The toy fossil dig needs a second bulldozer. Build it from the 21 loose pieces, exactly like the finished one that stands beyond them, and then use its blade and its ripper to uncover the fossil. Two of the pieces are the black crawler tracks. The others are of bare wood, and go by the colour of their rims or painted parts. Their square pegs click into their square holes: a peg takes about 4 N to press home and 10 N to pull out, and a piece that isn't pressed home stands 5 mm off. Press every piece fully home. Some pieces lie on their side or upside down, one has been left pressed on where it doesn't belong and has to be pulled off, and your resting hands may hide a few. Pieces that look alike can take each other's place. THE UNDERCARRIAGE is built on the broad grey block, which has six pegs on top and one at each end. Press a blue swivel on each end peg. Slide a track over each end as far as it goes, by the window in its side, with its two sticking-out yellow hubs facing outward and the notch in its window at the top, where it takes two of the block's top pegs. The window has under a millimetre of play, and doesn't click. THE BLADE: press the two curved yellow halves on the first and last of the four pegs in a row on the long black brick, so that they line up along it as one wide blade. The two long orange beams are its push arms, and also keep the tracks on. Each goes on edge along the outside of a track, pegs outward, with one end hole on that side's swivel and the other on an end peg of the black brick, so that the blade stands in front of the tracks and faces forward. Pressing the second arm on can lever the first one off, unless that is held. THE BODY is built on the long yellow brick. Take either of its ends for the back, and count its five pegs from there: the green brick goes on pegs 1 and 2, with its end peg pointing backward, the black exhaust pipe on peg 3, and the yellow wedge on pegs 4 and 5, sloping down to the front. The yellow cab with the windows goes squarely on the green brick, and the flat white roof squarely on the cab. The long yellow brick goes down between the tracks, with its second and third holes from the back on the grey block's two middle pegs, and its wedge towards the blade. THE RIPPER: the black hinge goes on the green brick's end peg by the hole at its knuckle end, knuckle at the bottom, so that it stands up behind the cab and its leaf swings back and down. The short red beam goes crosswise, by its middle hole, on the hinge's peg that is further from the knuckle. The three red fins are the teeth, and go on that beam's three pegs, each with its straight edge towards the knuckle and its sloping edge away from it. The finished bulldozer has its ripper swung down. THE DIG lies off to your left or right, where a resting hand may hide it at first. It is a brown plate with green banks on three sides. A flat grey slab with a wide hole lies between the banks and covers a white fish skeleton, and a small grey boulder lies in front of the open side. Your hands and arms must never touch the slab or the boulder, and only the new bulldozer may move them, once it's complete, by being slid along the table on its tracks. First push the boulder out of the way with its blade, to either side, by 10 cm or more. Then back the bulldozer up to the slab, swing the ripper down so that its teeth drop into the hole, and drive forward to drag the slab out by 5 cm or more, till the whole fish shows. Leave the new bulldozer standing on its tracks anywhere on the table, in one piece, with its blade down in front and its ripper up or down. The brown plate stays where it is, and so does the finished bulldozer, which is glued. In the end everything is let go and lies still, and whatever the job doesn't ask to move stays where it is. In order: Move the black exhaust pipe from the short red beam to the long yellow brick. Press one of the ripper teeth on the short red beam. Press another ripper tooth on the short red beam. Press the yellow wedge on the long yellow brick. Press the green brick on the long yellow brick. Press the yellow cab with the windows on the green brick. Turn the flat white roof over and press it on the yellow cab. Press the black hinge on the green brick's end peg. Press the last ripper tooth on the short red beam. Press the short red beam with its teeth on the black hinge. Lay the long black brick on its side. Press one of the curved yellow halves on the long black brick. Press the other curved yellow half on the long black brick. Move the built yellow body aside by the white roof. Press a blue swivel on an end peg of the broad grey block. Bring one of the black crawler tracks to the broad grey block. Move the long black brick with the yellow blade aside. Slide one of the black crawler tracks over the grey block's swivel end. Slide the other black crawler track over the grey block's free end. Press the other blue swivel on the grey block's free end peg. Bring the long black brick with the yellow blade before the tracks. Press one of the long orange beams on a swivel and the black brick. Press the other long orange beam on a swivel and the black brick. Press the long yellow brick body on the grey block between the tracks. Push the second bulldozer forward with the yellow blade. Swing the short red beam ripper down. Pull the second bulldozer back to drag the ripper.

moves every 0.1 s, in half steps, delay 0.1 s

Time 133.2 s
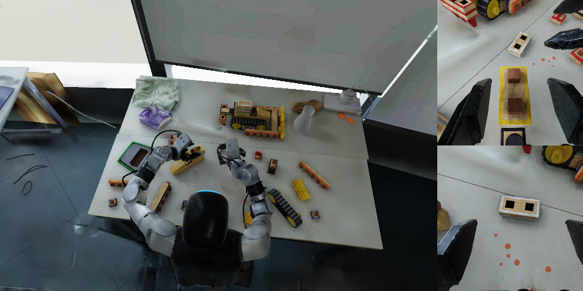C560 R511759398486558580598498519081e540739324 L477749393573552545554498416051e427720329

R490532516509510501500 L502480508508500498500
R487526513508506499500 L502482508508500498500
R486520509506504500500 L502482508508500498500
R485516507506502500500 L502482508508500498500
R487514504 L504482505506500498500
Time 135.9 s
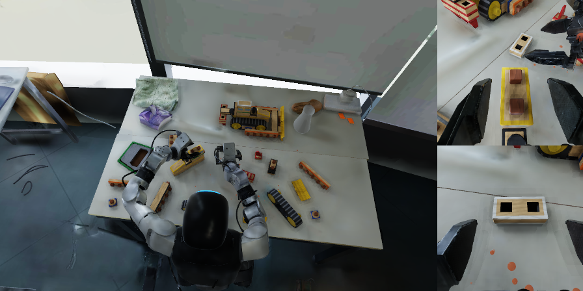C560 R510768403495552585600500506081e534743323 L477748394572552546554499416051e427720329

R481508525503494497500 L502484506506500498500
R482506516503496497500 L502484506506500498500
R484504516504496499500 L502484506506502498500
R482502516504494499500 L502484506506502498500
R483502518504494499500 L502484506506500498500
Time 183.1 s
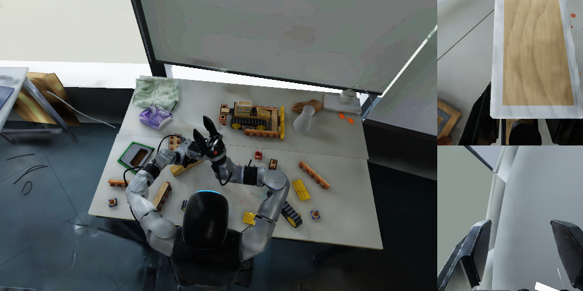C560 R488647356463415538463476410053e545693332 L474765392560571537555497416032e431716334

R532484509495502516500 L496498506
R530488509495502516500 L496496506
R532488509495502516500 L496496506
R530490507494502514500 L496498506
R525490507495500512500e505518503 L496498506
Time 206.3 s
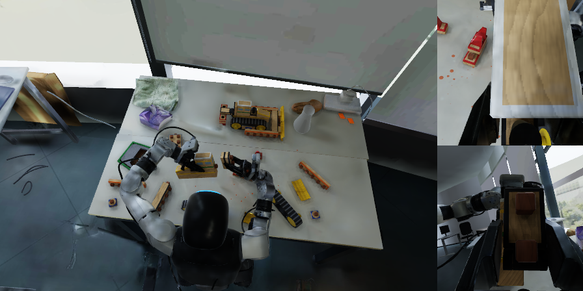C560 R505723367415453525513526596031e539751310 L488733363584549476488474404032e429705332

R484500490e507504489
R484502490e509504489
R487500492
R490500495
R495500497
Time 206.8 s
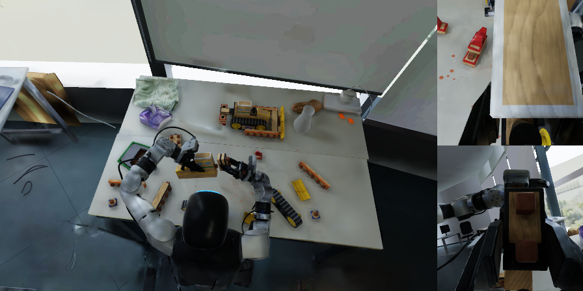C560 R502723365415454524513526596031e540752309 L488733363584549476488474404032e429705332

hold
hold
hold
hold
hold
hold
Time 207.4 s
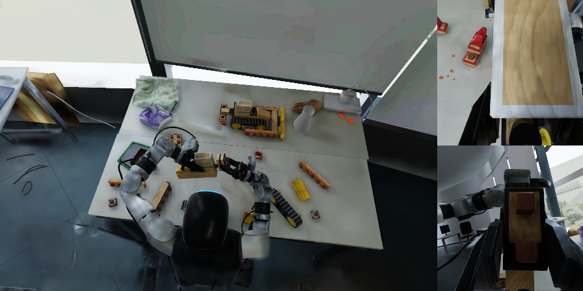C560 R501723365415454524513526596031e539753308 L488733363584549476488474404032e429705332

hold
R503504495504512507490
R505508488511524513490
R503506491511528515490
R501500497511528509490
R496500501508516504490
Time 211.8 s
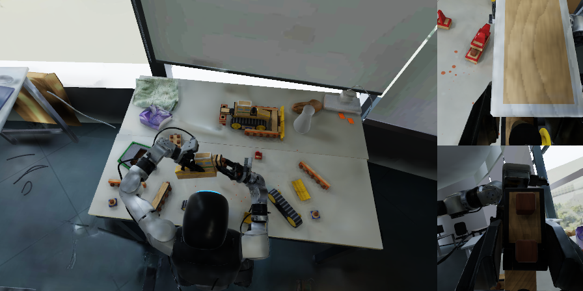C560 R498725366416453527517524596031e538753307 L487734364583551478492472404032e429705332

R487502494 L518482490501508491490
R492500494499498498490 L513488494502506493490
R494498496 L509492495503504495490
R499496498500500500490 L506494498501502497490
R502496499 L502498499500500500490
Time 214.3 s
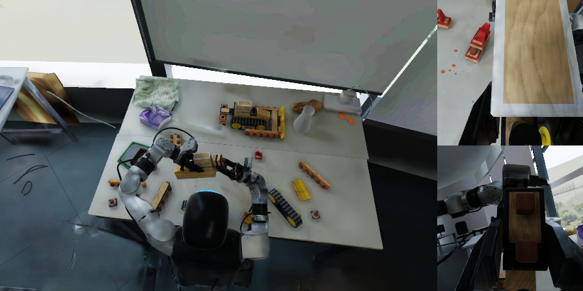C560 R498725365415454527516525595031e539753307 L487735364583551478492472404032e428705332

R502494499
R502498499 L500500500
R500502500499502498490 L501500502500498500490
R513500500
R523496499
R528498516501498502490
R527504533500496506490 L503494495
R524510543498496507490 L503494497
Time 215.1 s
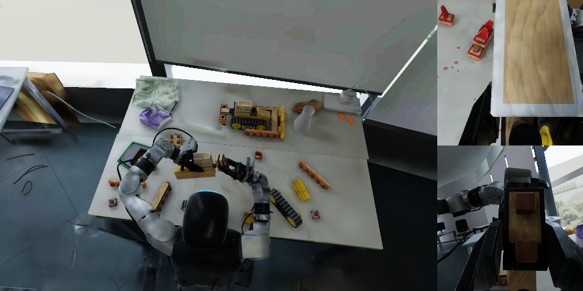C560 R501724366415454525515523596031e540752308 L486736364583552480494473404032e428705332

R518514530 L503496497
R514514525 L504496499
R514512523498502501490 L504496499
R512508525e513482521 L504496499
R513510521498500501490e514482518 L505496496
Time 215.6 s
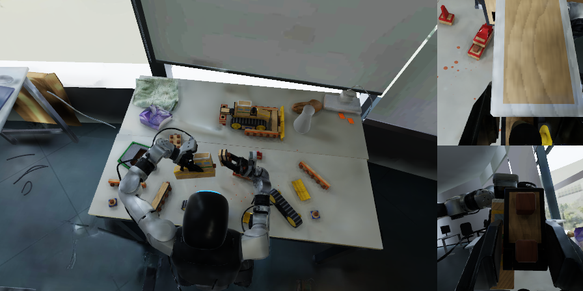C560 R503726372415452523512524596031e540748315 L486736364583552480494473404032e428705332

R512506517 L505496496
R508504518497498505490 L503496497
R511504520 L504496499
R509504516 L504496499
R507504510 L504494499
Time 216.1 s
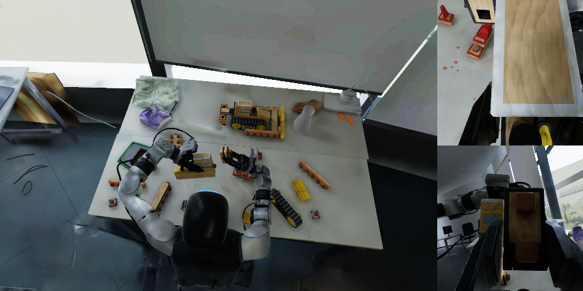C560 R505727376416451522510525596031e541745319 L486736364583552480494472404032e428705332

R506500506 L504494499
R506498504 L504494499
R505498503 L502494499
R505498503 L504494499
R505498503 L504496499
R505498503 L504496499
R505498503 L502496499
R503500503 L504496499
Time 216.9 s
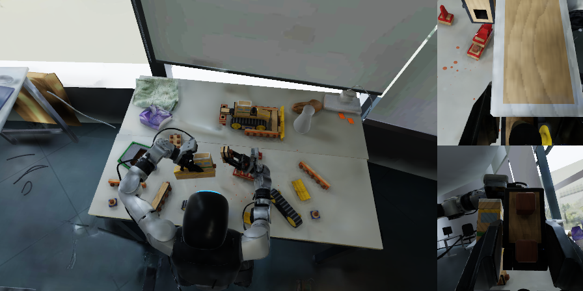C560 R505728376416451522511525596031e541744320 L486736364583552480494472404032e428705332

L502494499
L502496499
L502496499
L504494499
L504496499
L502496499
L502494499
L502494499
R496494482501498502490 L504494499
R493490466501496504490 L502494499
R490486455502494506490 L502496499
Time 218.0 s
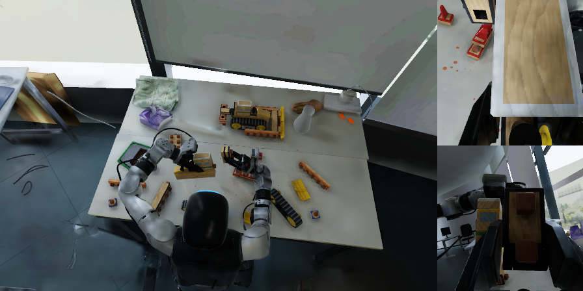C560 R506728375416451524512526596031e541745318 L486736364583552480494472404032e428705332

R489482466502494506490 L502496499
R485486473501494504490 L503496501
R483492480 L502494499
R481496481 L504494499
R482496485e508504487 L504496499
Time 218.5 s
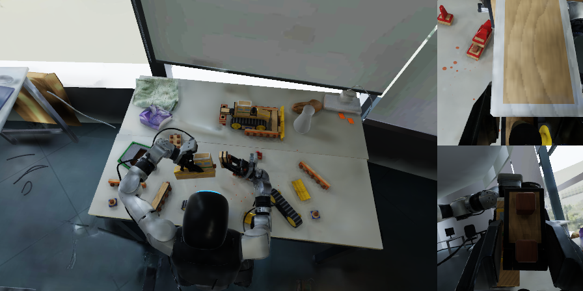C560 R503726369416450521509525596031e542749313 L486736364583552480494472404032e428705332

R484496484e511504488 L503496501
R484496484 L502494499
R487496485 L504496499
R493496490 L504496499
R494498494 L502496499
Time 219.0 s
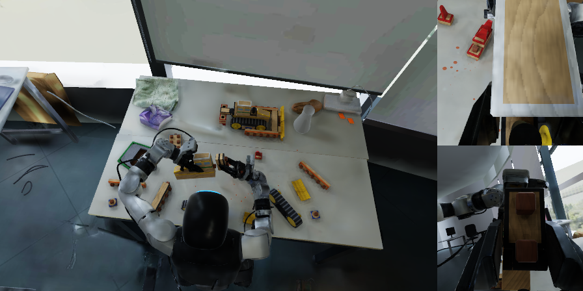C560 R500726367416450521509526596031e543750311 L486736364583552480494472404032e428705332

R496498495 L504496499
R499498496 L504496499
L502496499
L504496499
L502496499
L502496499
L502496499
L502496499
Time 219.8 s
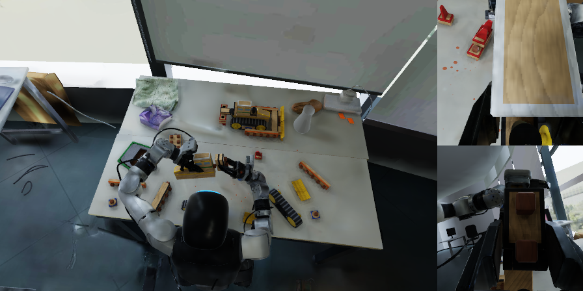C560 R500726367416449521508525596031e542750311 L486736364583552480494472404032e428705332

L502496499
L502496499
L502496499
L502496499
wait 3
R499496503498490492490
R497492505495478485490
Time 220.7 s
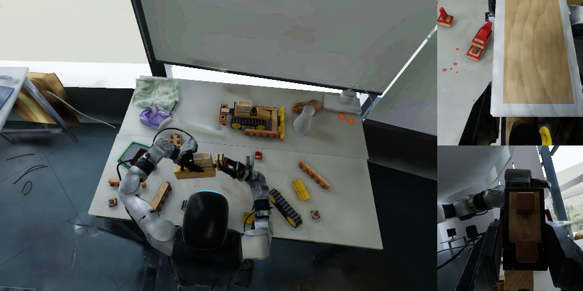C560 R500726366416449520508526596031e543750311 L486735364583551480493473404032e428705332

R494496506494474481490
R493504504491476484490
R492508502493486492490
R495508504496494495490
R492508502 L502498499
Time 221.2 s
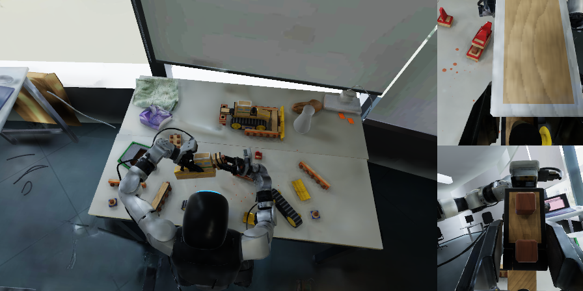C560 R498725367410458508495529596031e545745317 L486735364583551479493473404032e428705332

R490506503 L504496499
R493506498e510496497 L504496501
R496510493e515498493 L506496500
R496510489 L508494499
R498508488 L506494500
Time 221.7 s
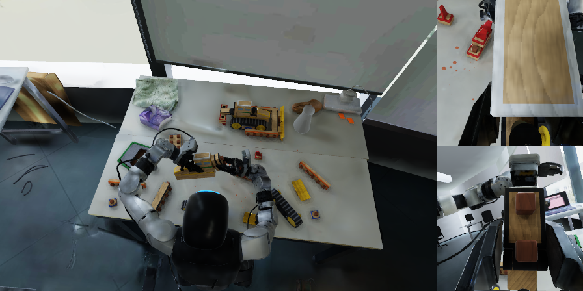C560 R497726366409459508495529596031e546745316 L486735364583552480494472404032e428705332

R499508490504512499490 L506494500
R498506492506524500490 L508492499
R498504494507528510490 L509490501
R497502497507524521490 L508488504505500496490
R494500500505512515490 L508488504504500494490
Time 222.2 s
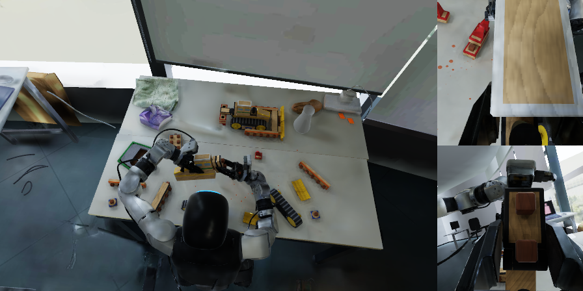C560 R498727365414453520507527596031e546749311 L486736363583552478494470405032e428705331

R492500502503502503490 L508488504505502496490
R494502502503496495490 L508490504
R494504500501496496490 L507492502
R494506500 L508494499
R494506500 L508494499
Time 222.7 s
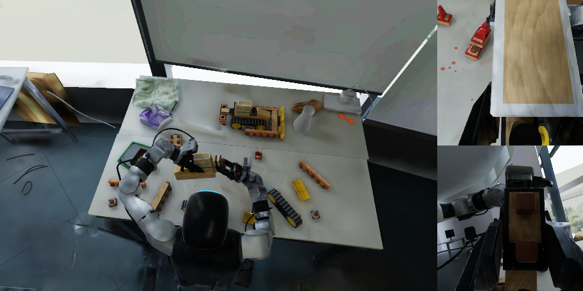C560 R497726365417448521509525596031e543751309 L486735363583552479494472404032e428705331

R493506498 L507494502
R493506498 L507494502
R493506498 L507494502
R493506498 L508494499
R493506498 L508494499
R494506500 L508494499
R496506499 L507494502
R496504499 L507494502
R496504499 L508494499
R496504499 L508494499
R496504499 L508494499
R496504499 L508494499
R496504499 L508494499
R496504499 L508494499
R495504497 L508494499
R495504497 L508494499
R496504499 L504498501501500497490
R496502501499502498490 L500500500500498500490
R487506498499498498490 L510494497501502496490
R479510494497496497490 L517486494502504493490
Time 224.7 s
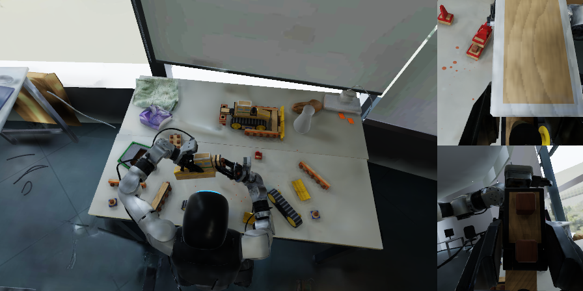C560 R497726366417449522510525596031e543750310 L486735364583552480495472404032e428705331

R474512490496492493490 L526480490503508489490
R469516487496488489490 L534474487502510487490
R465516482498490492490 L540468481503514482490
R462518479497492497490 L546462479504516480490
R462518479496486499490 L544462480505516482490
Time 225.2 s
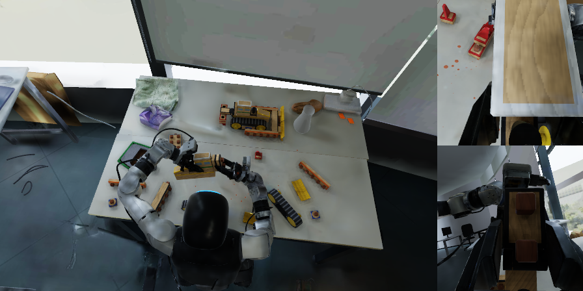C560 R497727366416450523512525596031e544750310 L486735364583552481496472404032e428705331

R463516483495478497490 L544462480505516482490
R463516483494480494490 L542464480505516484490
R463516483494484494490 L541466478503518484490
R474508485496490495490 L529478484503514489490
R482506489497494497490 L520486489502510493490
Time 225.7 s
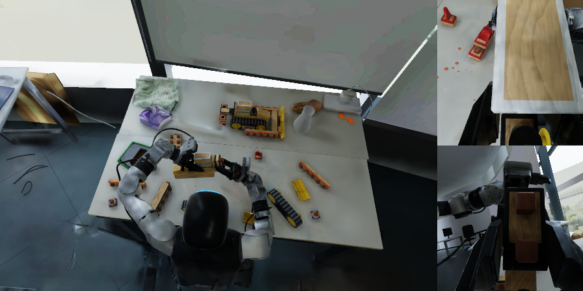C560 R497727366417450522511525596031e543750310 L486735364584551482496472404032e427705331

R487504492497494499490 L516488491503508495490
R492502494498496501490 L511494494501506497490
R494500496 L507498496502504499490
R499498498500498500490 L503500497502502499490
R502496499501500502490 L500504500501500502490
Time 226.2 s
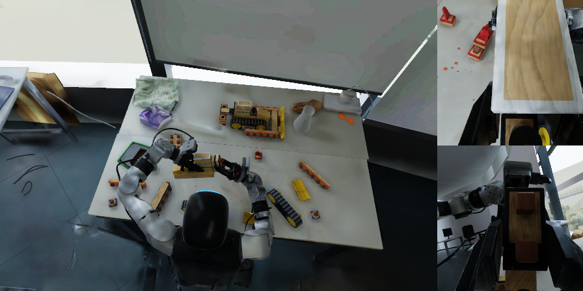C560 R496727366417450523511525596031e543751309 L486735364584551481496472404032e427705331

R504496501 L496506501
R507494502503502501490 L490510503499498504490
R509494503503502503490 L489514504500496506490
R509494503 L489514504498496507490
R509494503 L490512503497496505490
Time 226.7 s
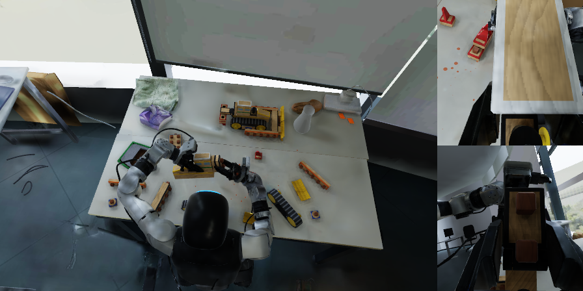C560 R496727366417450522510526596031e543751309 L486735364584551481495472404032e427705331

R509494503 L490512503499496504490
R509494503 L490512503499496504490
R509494503 L490512503
R508494504 L489512504497496505490
R507494502 L489512504497496505490
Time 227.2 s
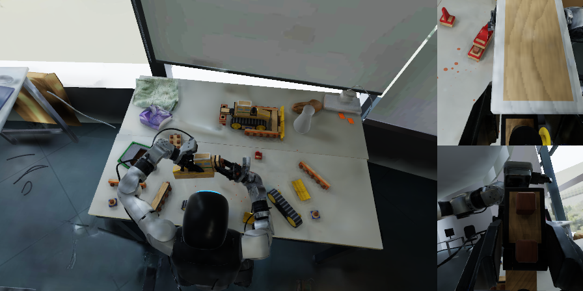C560 R497727366417449522510525596031e543751310 L486735364584552481495473404032e427705331

R503496501 L490512501497498505490
R503496501 L490512501497498505490
R501496502 L490512501497498505490
R501496502 L490512501497498505490
L490512501497498505490
L492512501497498505490
L492512502497498505490
L492512501497498505490
L492514501497498505490
L490514501497498505490
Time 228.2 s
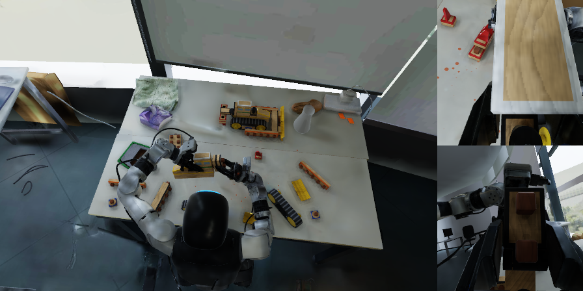C560 R497727366417449522511525596031e543751310 L486735364584551482495473404032e427705331

L490514501497498505490
R500500500 L496508501499498503490
R500504500499502498490 L502502499500498500490
R498504501497496505490 L500502500
R496504499497492511490
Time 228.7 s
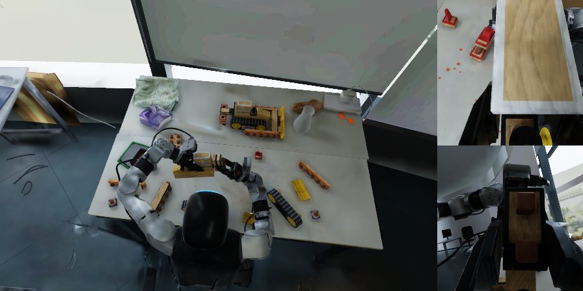C560 R497726366417448523511525596031e543751310 L486734365584551482496474404032e427705331

R494506500497492509490 L496504501
R494508500497496503490 L496506501
R484510495497494499490 L505500496499502498490
R472512492497492497490 L514494491500506494490
R469516489496490495490 L520488489499508492490
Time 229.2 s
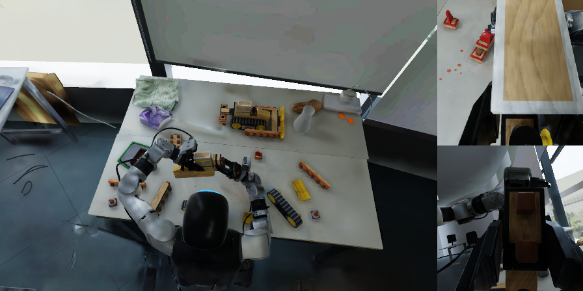C560 R497726367420444521507525596031e541751311 L487734365584551483496474404032e427705331

R467518488496490493490 L525484486501510489490
R464520486493488492490 L529480484501510489490
R459520484492486488490 L534476483502512487490
R458522482493486490490 L538474480501514485490
R456522481494488494490 L539470479503516484490
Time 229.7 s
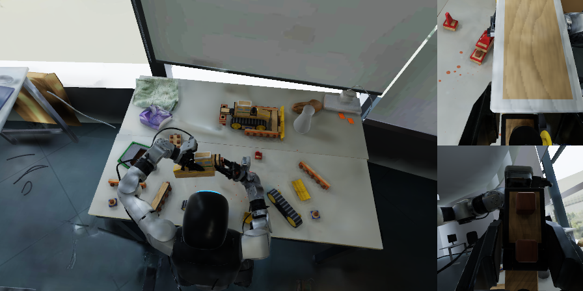C560 R496726367420444520507525597031e541751311 L487734365585550483496474404032e427705331

R456524481494484494490 L539472477502516487490
R456522481492480494490 L538472480502516487490
R457524482491480492490 L538474480502516487490
R457524482493484490490 L537474478502516487490
R466520486493488492490e503498501 L528482483501512491490
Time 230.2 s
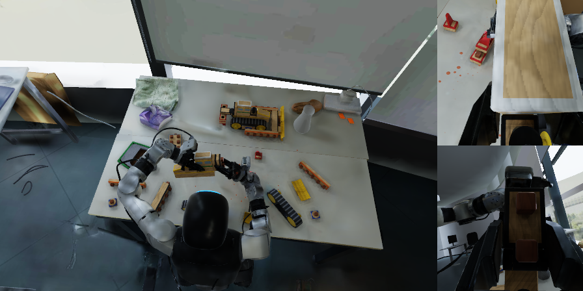C560 R496726367420443520507524597031e541751311 L487733365585550483496473404032e427705331

R473516488493490492490 L519488488502510493490
R478514490494492494490 L514494491501508496490
R478514490494492494490 L514494491501508496490
R481514493494494496490 L508498493501504497490
R486514494496496495490 L504502494500504500490
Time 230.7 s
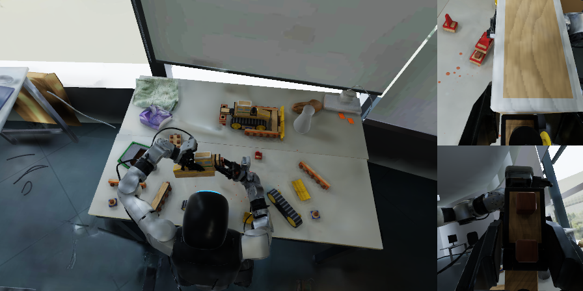C560 R496726366420443520507525597031e542750311 L487733365585549482495473404032e427705331

R489512497497496497490 L503504497501502502490
R493512498 L497508499499500503490
R496512499497498497490 L497510499
R496510499 L496510499499500503490
R496508501 L492512501499498504490
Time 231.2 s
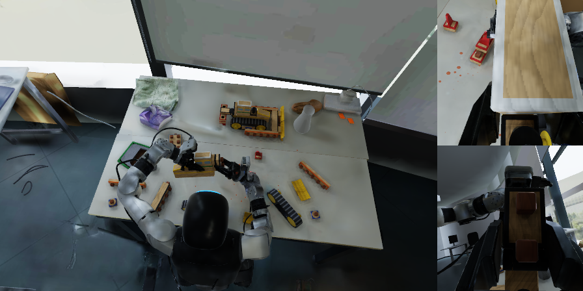C560 R496726367420443520506525597031e542750311 L487733365585550483496474404032e427705331

R496510499 L494512500
R496510499 L494512500
R496510499 L494512500
R496510499 L494512500
R496510499 L494512500
R496510499 L494512500
R496510499 L494512500
R497508499 L494510500
R497508499 L494510500
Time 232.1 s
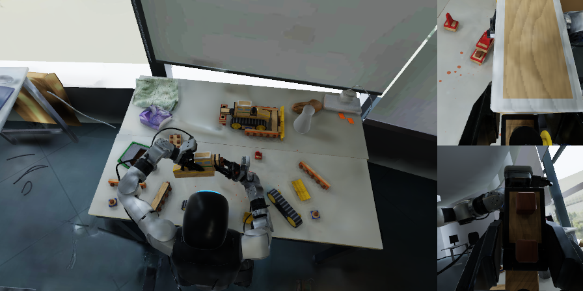C560 R496726367420444520506526596031e542750312 L487734365585550483496474404032e427705331

R497506499 L496508499
R497504499 L496508501
R497504499 L496506501
R498504501 L496506501
R499504498 L496508499
R499504498 L496506499
R497504499 L496506501
R500504500 L496506501
R499504498 L496506501
R500504500 L496506499
R498504501499502498521 L497506499
R497504499499502498521 L496506501
R499504498500502500517 L496506501
L496504501
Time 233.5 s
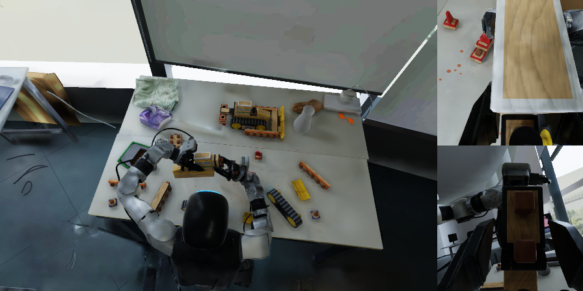C560 R496727367419445521507526596049e542750311 L487734365585551483496474404032e427705331

L497504499
L497504499
L497504499
L496504501
L496504501
R521498493 L496504501
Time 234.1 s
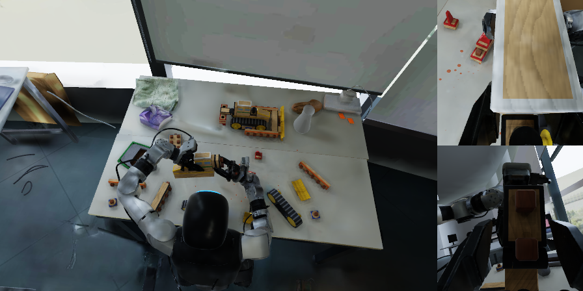C560 R496727367419445521507526596051e542750311 L487734365585551483496474403032e427705331

R542496488 L497504499
R561494487 L497504499
R565490487 L497504499
R547488495492510494500 L497504499
R528486503482518485500 L497504499
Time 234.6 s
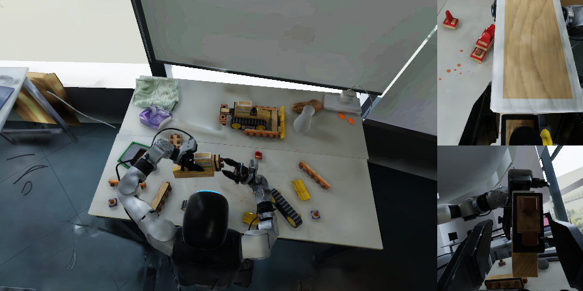C560 R505728364418446522508527596051e547750308 L487734365584551483496474404032e427705331

R517488507478524478500 L498504501
R516490510477526476500 L496504501
R521496514477528476500 L496504501
R526500517477528476500 L497504499
R532506521478528478500
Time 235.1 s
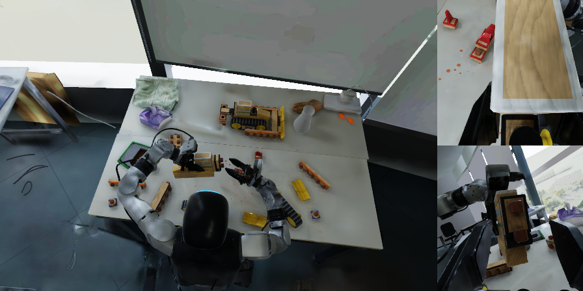C560 R509728366416468544531538587051e556747300 L487734365584551483496474404032e427705331

R536512522477528476500
R541516524477528476500 L496502501
R546520525477530476500 L496502501
R549524528476530476500
R552528530476530476500
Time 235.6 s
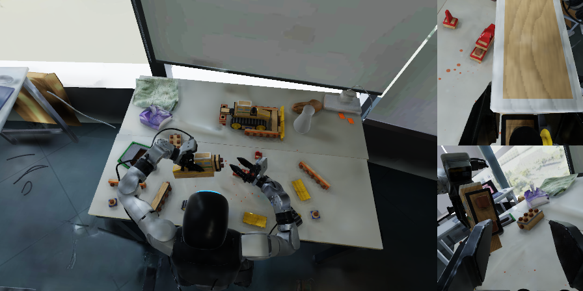C560 R516732371423493563555543572051e562743297 L487734365584551483496474404032e427705331

R554532531475530474500
R554532531477530474500
R557534532477530474500
R557536532477530474500
R559540533477530474500
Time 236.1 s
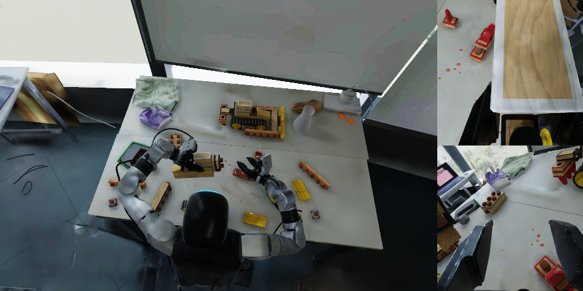C560 R524739376437517575574541553051e565739298 L486735365584551483496474404032e427705331

R559546533475530474500
R559548533475530474500
R559548532475532474500
R556550530474532473500
R554550531474532473500
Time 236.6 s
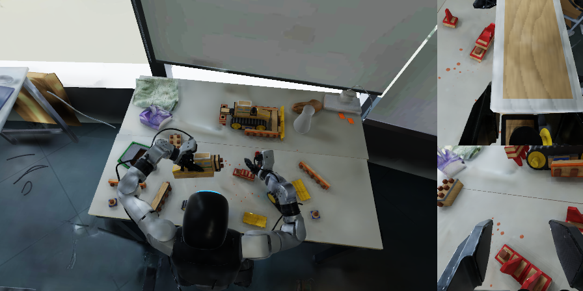C560 R535750384461543581591530528051e565736304 L486735365584551483496474404032e427705331

R549550528472532473500
R546548525475530474500
R535534516482522483500
R531530513484520484500
R530526514486520483500
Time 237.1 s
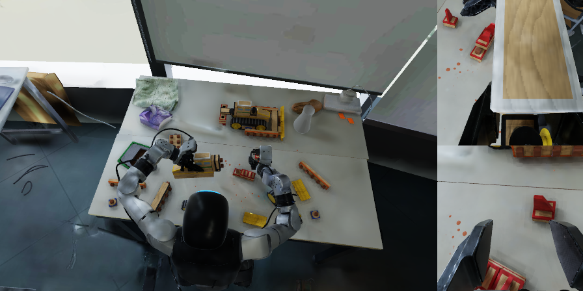C560 R541759389484561578598516507051e562735312 L486735365584551483496474404032e427705331

R526524517486520483500
R526518510489516487500
R524514509490514489500
R521512508493514490500
R518512511493514490500
